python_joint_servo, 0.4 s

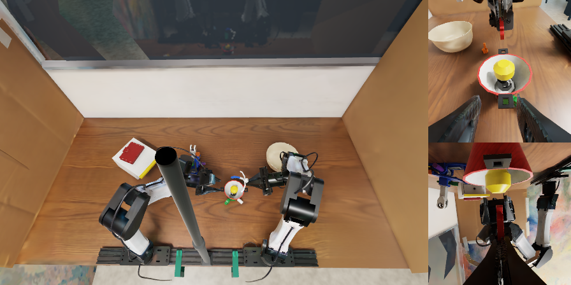R joints -17 106 66 -91 -65 45, 260 -170 179, 0 95 -32, -100 0 0, 6. L joints -28 98 45 10 55 42, 269 -44 131, -1 -92 -40, -100 4 -6, 36. Camera -91 -44 1017, 55 2 -83, 1 -100 -1
right.servo_j([-0.304, 1.855, 1.157, -1.594, -1.138, 0.794])
right.gripper.move(0.006)
left.servo_j([-0.480, 1.704, 0.781, 0.168, 0.960, 0.739])
left.gripper.move(0.036)

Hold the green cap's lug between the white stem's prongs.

right.gripper.move(0.000)
left.servo_j([-0.521, 1.768, 0.767, 0.241, 0.919, 0.669])
